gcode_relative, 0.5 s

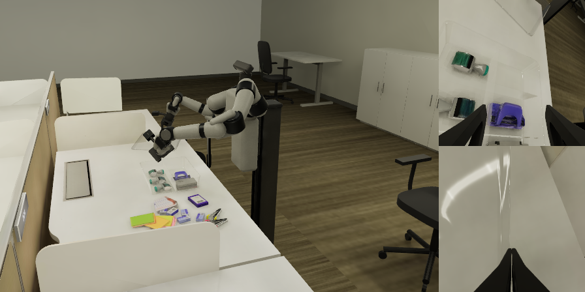R 357 -550 91, 40 -14 -91, -38 -92 -3, 0. L 463 32 177, -27 -84 -48, -82 -6 57, 56. Base. Camera 771 1770 845, -30 -89 -34, -95 32 0

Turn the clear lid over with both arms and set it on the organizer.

T1 G91 G1 X85.4 Y33.7 Z38.9 A0.5 B-3.2 C15.1 S0.0
T2 G91 G1 X20.7 Y-53.3 Z-10.3 A-5.0 B18.2 C9.3 S55.2
